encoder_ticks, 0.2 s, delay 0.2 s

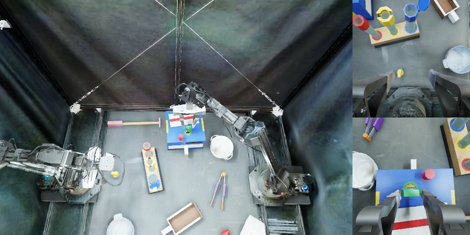R joints -40 39 -43 19 109 51, 248 -58 179, -40 -2 -92, -6 100 1, 34. L joints -6 -48 35 3 78 -7, -7 283 268, 0 -41 -91, -100 0 0, 58. Camera -223 13 1228, 44 -1 -90, 1 -100 2
1589,2496,1557,2268,3283,2626,34,1984,1505,2451,2078,2939,1972,58

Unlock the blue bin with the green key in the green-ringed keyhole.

1589,2493,1568,2267,3278,2622,0,1984,1505,2451,2078,2939,1972,58
